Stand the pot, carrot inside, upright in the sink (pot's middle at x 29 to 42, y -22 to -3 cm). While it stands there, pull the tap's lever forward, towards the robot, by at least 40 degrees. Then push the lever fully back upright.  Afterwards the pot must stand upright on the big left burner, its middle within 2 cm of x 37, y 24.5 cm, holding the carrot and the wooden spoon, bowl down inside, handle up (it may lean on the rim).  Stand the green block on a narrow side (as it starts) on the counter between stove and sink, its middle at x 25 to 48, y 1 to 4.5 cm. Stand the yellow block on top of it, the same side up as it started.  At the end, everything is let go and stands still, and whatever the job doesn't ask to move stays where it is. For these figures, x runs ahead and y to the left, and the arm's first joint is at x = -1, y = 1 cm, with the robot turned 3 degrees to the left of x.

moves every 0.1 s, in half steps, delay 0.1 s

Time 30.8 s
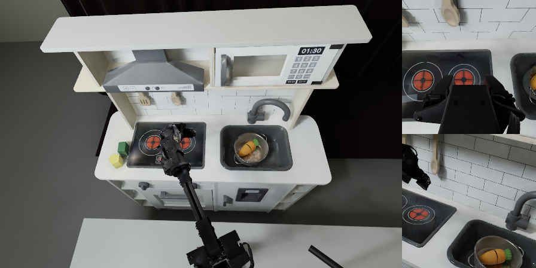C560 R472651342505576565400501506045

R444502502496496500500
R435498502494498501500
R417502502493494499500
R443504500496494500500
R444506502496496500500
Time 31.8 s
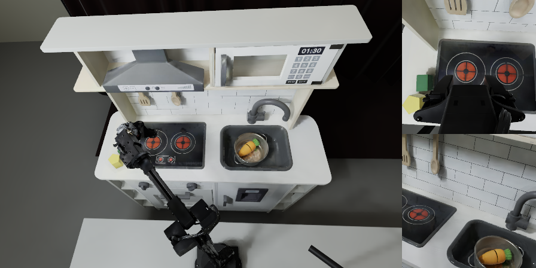C560 R444652342501583556400502500045

R418516499490496502500
R439518498492496502500
R442522499494496501500
R440520499492498502500
R437526497492498502500
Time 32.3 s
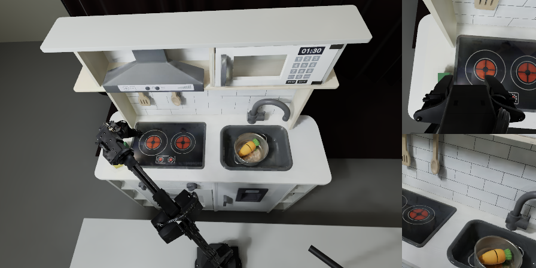C560 R430654342500586551400501498045

R443528496494498501500
R466518498
R477518498496498502500
R479520499
R479520499
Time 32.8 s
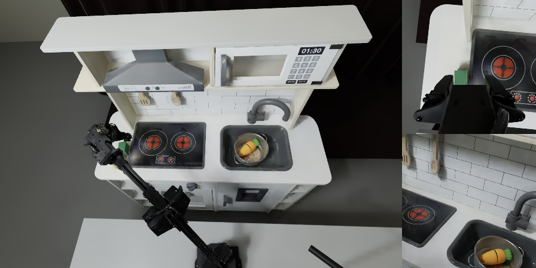C560 R422659342499588547400501496045

R479516499499500503500
R484514499
R484512499499500503500
R484512499
R481514498497500504500
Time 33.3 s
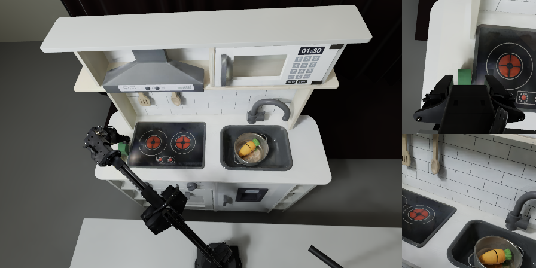C560 R419663342500589545400502496045

R486510498
R490506498
R494500501
R492498502
R494500501
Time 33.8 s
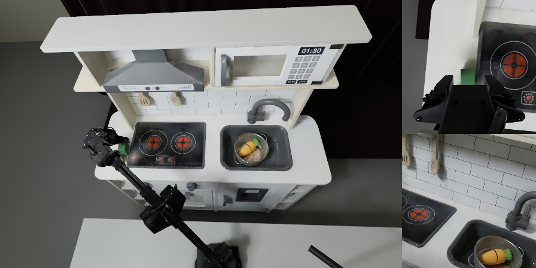C560 R418664341499590544400501496045

R494500501
R493500499
R494500501
R493502499
R494500501
R495500498
R493500499
R494498501
R494498501
R493500499
R493500499
R494500501
R494500501
R493500499
R493500499
R494500501
R494500501
R493500499
R493500499
R494500501
R494500501
R496514500
R498528501
R501534502
R502534504
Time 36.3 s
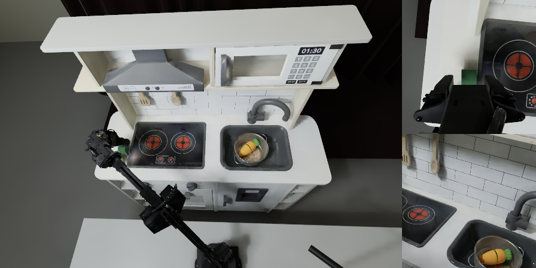C560 R417669342499590544400501495045

R503528507
R504526509
R503512505503500501460
R500498504503500501460
R498492505504502503468
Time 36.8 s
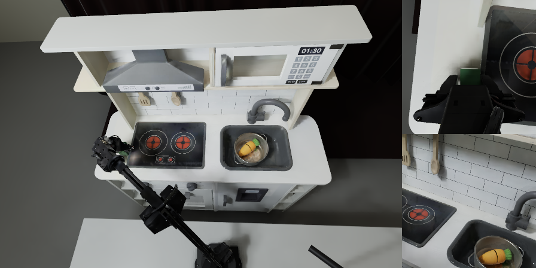C560 R417677341499590543400502494029

R497494504504502503475
R497494504502502504475
R497492504502502504475
R500466504
R503438505
R511422506
R520424504
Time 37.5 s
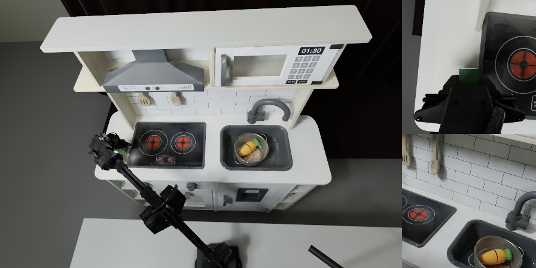C560 R418671341500590543400502494026

R515448504
R508472507504502505490
R505490506
R502492504
R502492504
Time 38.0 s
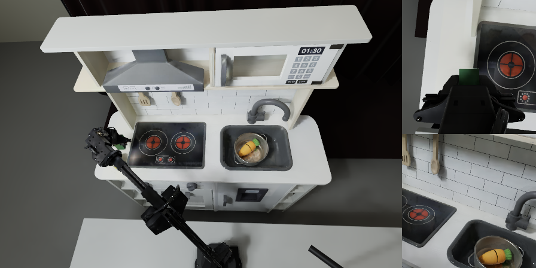C560 R420664341499590544400501494026

R503492505
R503490505
R502490504
R502492504
R503492505
R503492505
R502492504
R502492504
R503490505
R503490505
R502492504
R502492504
R503492505
R503492505
R502492504
R502494504
R502494504
R502492504
R502492504
R502494504
R532494503
R563494502
R553486504
R555480505504504505490
R563488502
R574488498502502504490
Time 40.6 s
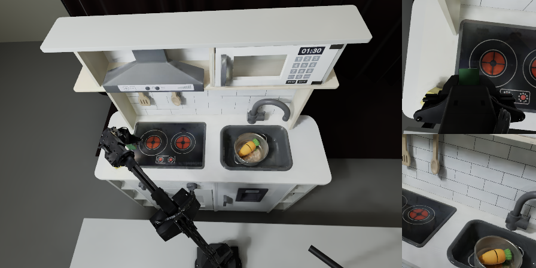C560 R431664340499590544400502494026

R581482504503506505490
R580484502504506505490
R579486503504504503490
R578488501
R579492503504506505490
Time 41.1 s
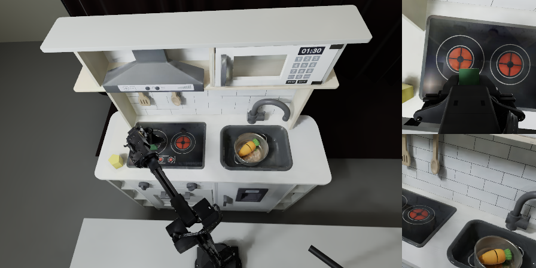C560 R449663339500590543400502495026

R580492502504506503490
R580494502504504503490
R579496503504504503490
R580498502504506503490
R580502500504506503490
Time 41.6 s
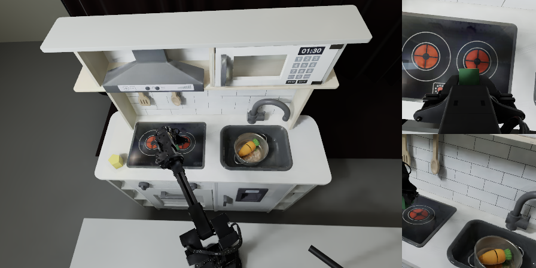C560 R468664339500590543400502495026

R580506500504506503490
R580508500504506503490
R578516501504506503490
R569520501504506503490
R558520501503506501490
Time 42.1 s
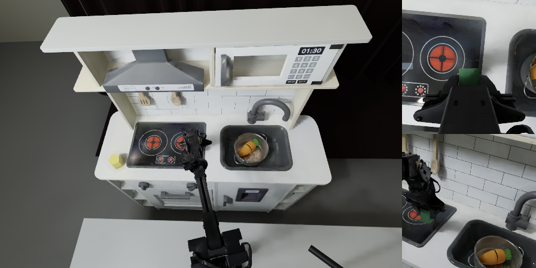C560 R486668338500590543400502496026

R547516502503506501490
R528506502
R517510503
R512514503
R513516500
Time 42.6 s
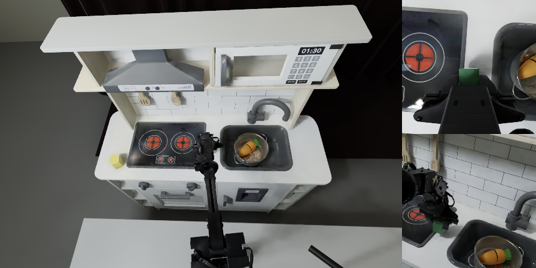C560 R493673338500590544400501498026

R512514503
R511514504
R511514504
R509512505
R510512502
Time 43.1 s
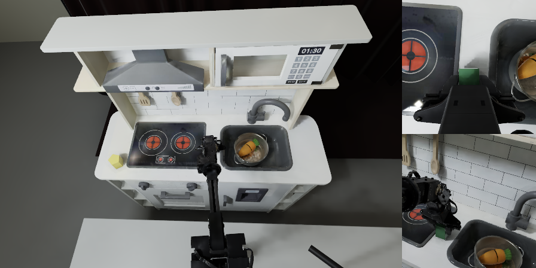C560 R495676337500589545400501498026

R508508503
R504506505
R504504505
R504502503
R502502504
R503502505
R504502505
R502502504
R502504504
R504504505
R504502505
R502502504
R502502504
R502504504
R504504505
R504502505
R502502504
R502502504
R502502504
R502504504
R504504505
R504502505
R502502504
R502502504
R502502504
R504504505
R502504504500502500522
R502502504500502500521
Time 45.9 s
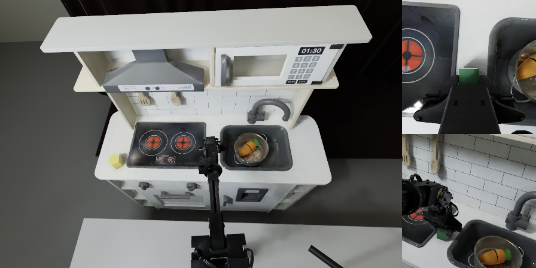C560 R496676337500589545400501498027

R504502503500502500518
R504502503
R504504503
R504504503
R503502505
R503472505
R502442504
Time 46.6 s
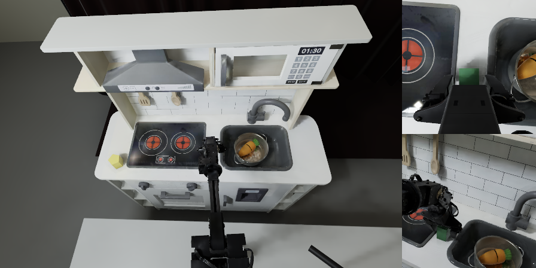C560 R496676337500590545400501498046

R486412502502500499500
R468396502502498499500
R438406500503498501500
R410424496500494500500
R404452494497492499500
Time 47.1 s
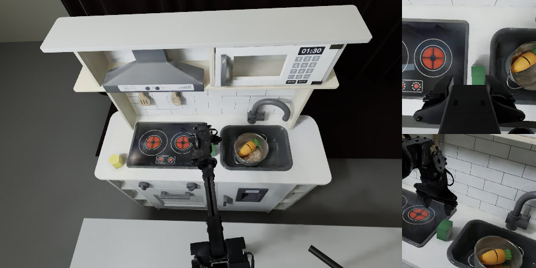C560 R489658336500591541400499501046

R412472497499492498500
R419484496496494497500
R448494498
R446498497497494499500
R435498497
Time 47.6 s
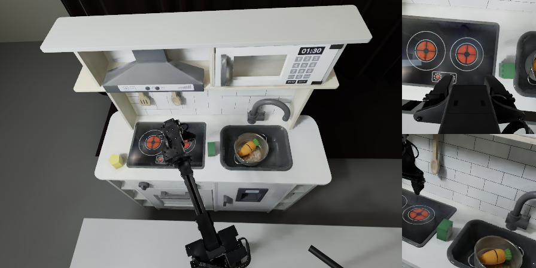C560 R472651334498592539400499497046

R419500496497496499500
R444504498496494497500
R446508497496494497500
R437506497
R420508494497496499500
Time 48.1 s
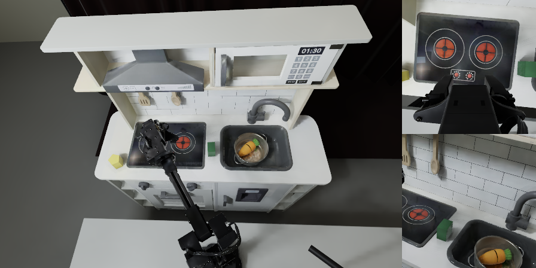C560 R458651333497593537400498496046

R445508495496496497500
R446512497496496497500
R437512497
R420516494497496499500
R445516495496494497500
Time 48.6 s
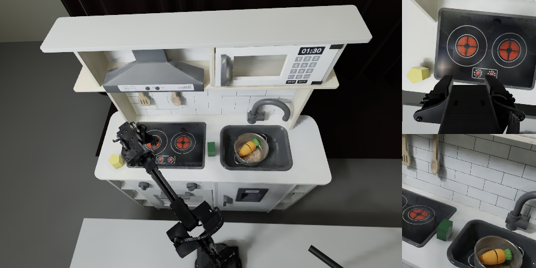C560 R444652332496594534400498494046

R447518496
R436518495496498497500
R421522491
R444520493
R448522493496498497500
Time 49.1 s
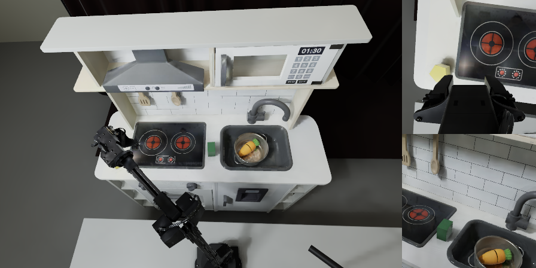C560 R429655330496595531400498491046

R445518495497500499500
R440524495497496499500
R448526493
R464518495
R474518497
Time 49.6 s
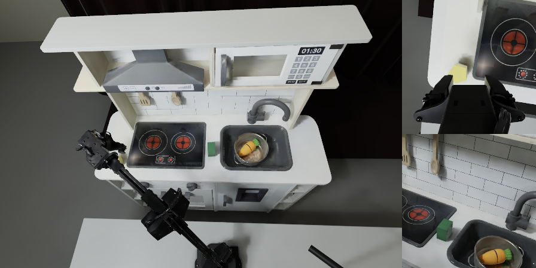C560 R418659330495595529401498489046

R479520497497500499500
R479520497
R481520498
R483516497
R483514497
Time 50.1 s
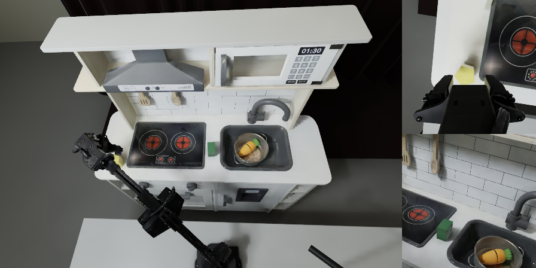C560 R415662330496596528401499489046

R483514497
R485514496
R488508497
R492504497
R492502497
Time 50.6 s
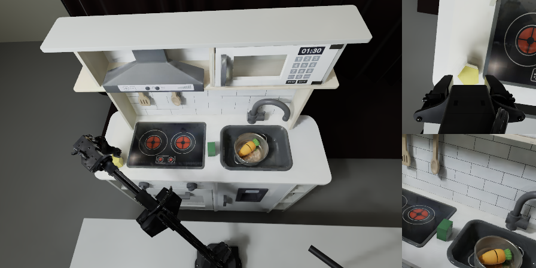C560 R413664329497596527401500489046

R495502498
R495502498
R493502499
R493502499
R495502498
R493504499
R495502498
R495502498
R495502498
R495502498
R495502498
R495502498
R495500498
R493500499
R493500499
R495504498
R495504498
R495500498
R495500498
R495500498
R495500498
R493502499
R495516498
R496532497
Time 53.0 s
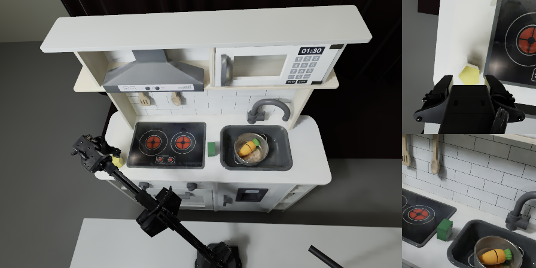C560 R412664329496596528401499490046

R499536498
R497534499
R497532499
R499530498
R499514498501500502460
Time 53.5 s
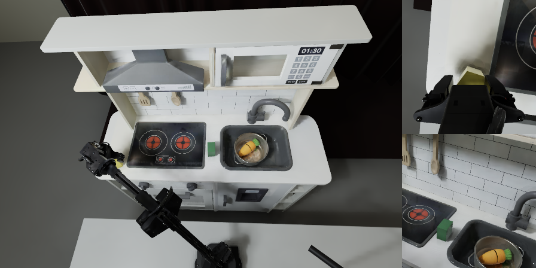C560 R412675329497596527401500490046

R497500499501500502460
R496494502501500502462
R498494501501500502462
R498498501503500501462
R500468500
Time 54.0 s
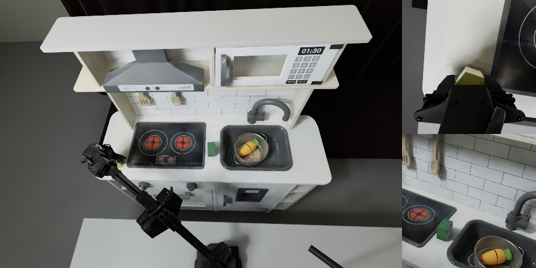C560 R412677329498596526401501490038

R499438498
R507424490
R516428482
R512452488
R502472495
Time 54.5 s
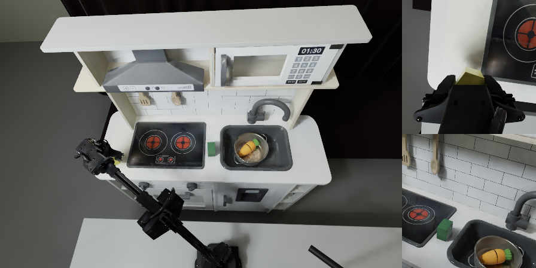C560 R415666327498596526400501491038

R498490496
R498496496
R496496497
R496494497
R498494496
R499494498
R496494497
R496494497
R499494498
R499494498
R496496497
R496494497
R499496498
R499494498
R498494496
R496494497
R496494497
R499494498
R499494498
R496496497
R496494497
R499496498
R499494498
R527492501
R556490507
R551484509
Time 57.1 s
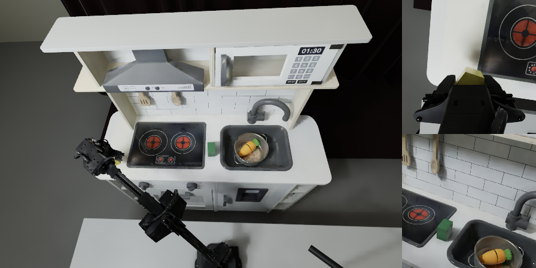C560 R417664326498597526401501488038

R558478515504504505490
R569484516
R581482517
R558480515
R555482514
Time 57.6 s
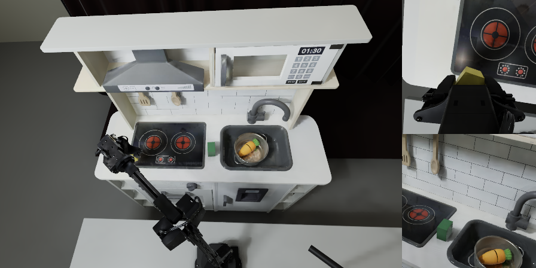C560 R432662328499596528401502489038

R563486512
R577484514
R557484513
R554486512
R563490512
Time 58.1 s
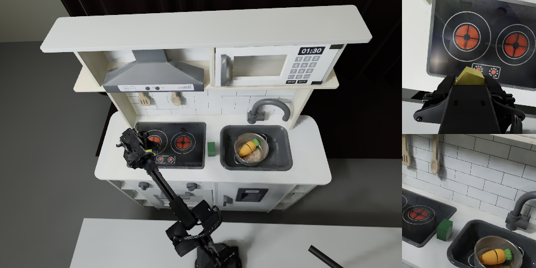C560 R446660330499596528401502489038

R578488516
R557488513
R556488511
R565492511
R580492515
